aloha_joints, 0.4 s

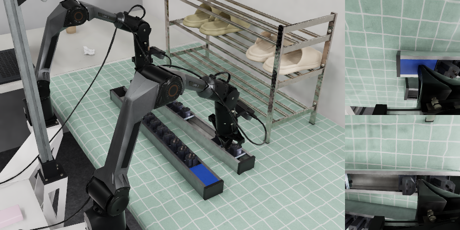R joints 11 118 -82 6 45 3, 432 -205 46, 21 10 -97, 8 -99 -8, 0. L joints -2 115 -84 0 60 -8, 398 281 55, 2 1 -100, 6 -100 -1, 0. Camera -214 -938 777, 44 72 -54, 85 -52 0
[-0.038, 2.013, -1.465, 0.000, 1.045, -0.139, 0.00, 0.191, 2.057, -1.423, 0.098, 0.793, 0.054, 0.00]

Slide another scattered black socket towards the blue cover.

[-0.039, 2.055, -1.426, -0.002, 1.043, -0.144, 0.00, 0.374, 2.095, -1.467, 0.017, 0.753, 0.291, 0.00]
